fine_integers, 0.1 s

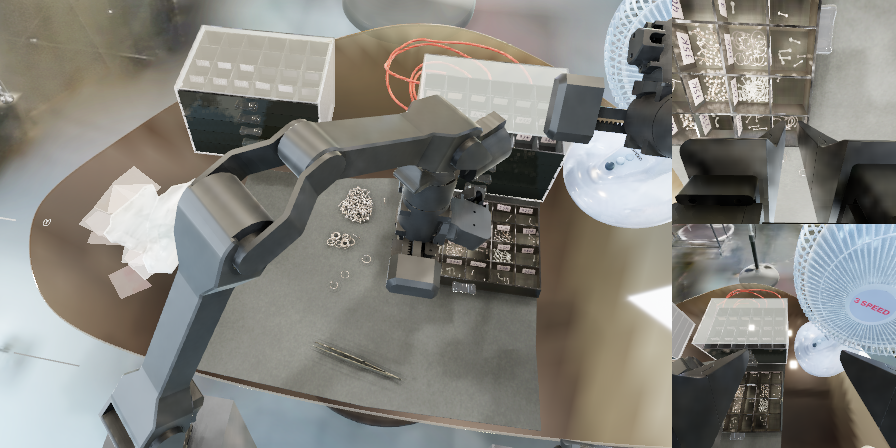R 356 -232 276, 77 -1 -64, -1 -100 0, 85. L 289 -37 35, -2 3 -100, -100 0 2, 11. Camera -119 -1 702, 55 9 -83, 16 -99 0
35563,-23220,27621,28405,-84,13340,8507,28876,-3664,3495,-22184,22221,563,1077

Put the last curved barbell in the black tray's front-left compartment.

35561,-23212,27640,28410,-96,13351,8513,29017,-3672,4824,-22150,22252,490,832
